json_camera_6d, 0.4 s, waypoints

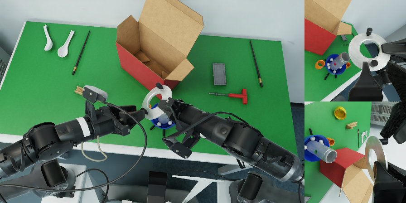R 32 12 593, -66 -32 68, -54 -43 -72, 10. L -42 28 594, 82 -26 51, 57 27 -78, 37. Camera 861, 0 -38 -93
{"right": {"position": [0.032, 0.012, 0.593], "rotation": [-0.522, 0.845, -0.114, -0.539, -0.431, -0.724], "gripper": 0.010}, "left": {"position": [-0.042, 0.028, 0.594], "rotation": [-0.066, -0.926, -0.371, 0.571, 0.270, -0.776], "gripper": 0.037}}

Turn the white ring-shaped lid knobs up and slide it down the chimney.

{"right": {"position": [0.028, 0.010, 0.594], "rotation": [-0.525, 0.844, -0.111, -0.535, -0.428, -0.729], "gripper": 0.000}, "left": {"position": [-0.032, 0.026, 0.601], "rotation": [-0.071, -0.934, -0.351, 0.575, 0.250, -0.779], "gripper": 0.036}}
